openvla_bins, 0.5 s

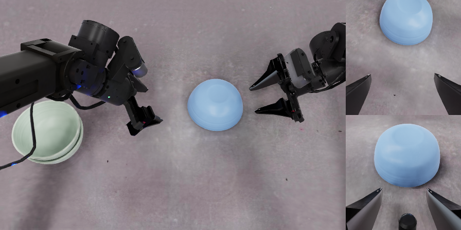R 197 -37 674, -79 34 51, -5 -86 50, 61. L -49 -22 612, 59 25 77, 38 75 -54, 88. Camera 604, 0 -49 -87

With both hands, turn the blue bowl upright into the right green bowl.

128 128 128 128 128 128 172 157 125 158 148 189 134 255
